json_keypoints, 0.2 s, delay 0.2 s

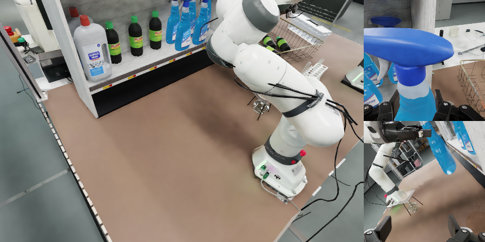R 527 -157 301, -25 92 -29, 85 6 -53, 88. L 597 130 387, 83 -23 -51, -26 -97 0, 54. Camera -58 1145 768, 47 -47 -75, -63 -77 9
{"right": {"points": [557.5, -267.9, 336.7, 481.4, -160.8, 329.9, 573.0, -153.8, 273.0]}, "left": {"points": [497.9, 157.3, 448.4, 587.7, 94.3, 387.2, 607.1, 166.2, 387.0]}}

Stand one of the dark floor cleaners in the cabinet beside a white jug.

{"right": {"points": [538.1, -291.9, 326.4, 483.8, -174.0, 304.7, 566.3, -197.9, 238.7]}, "left": {"points": [516.4, 168.1, 443.6, 617.4, 138.5, 383.4, 621.6, 172.7, 383.4]}}
